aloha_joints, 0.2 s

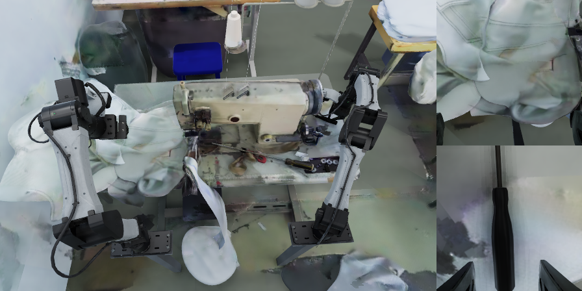R joints -23 148 139 -81 -12 -82, 470 -469 44, 8 19 -98, 86 -51 -3, 49. L joints 13 77 98 -84 7 12, 274 351 307, 46 -2 -89, -2 -100 1, 98. Camera -191 34 963, 51 -1 -86, -6 -100 -2
[0.219, 1.345, 1.708, -1.468, 0.116, 0.203, 1.00, -0.397, 2.581, 2.427, -1.417, -0.212, -1.424, 0.50]

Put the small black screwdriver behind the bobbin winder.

[0.219, 1.345, 1.708, -1.468, 0.116, 0.203, 1.00, -0.409, 2.508, 2.294, -1.299, -0.279, -1.463, 0.51]
